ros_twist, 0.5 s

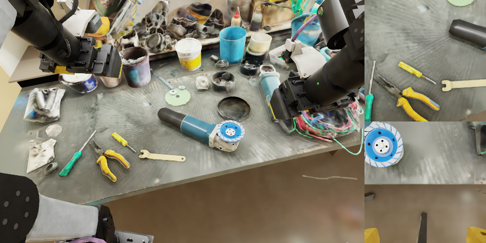R 268 -159 256, 37 17 -91, 36 -93 -2, 56. L 277 270 321, 49 -1 -87, -3 -100 -1, 93. Camera -74 -5 588, 64 16 -75, 16 -98 -7

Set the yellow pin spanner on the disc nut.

right_twist: {linear: {x: -0.001, y: 0.112, z: -0.052}, angular: {x: -0.02, y: 0.01, z: 0.37}}
right_gripper: {position: 0.055}
left_twist: {linear: {x: 0.000, y: 0.000, z: 0.000}, angular: {x: 0.00, y: 0.00, z: 0.00}}
left_gripper: {position: 0.093}
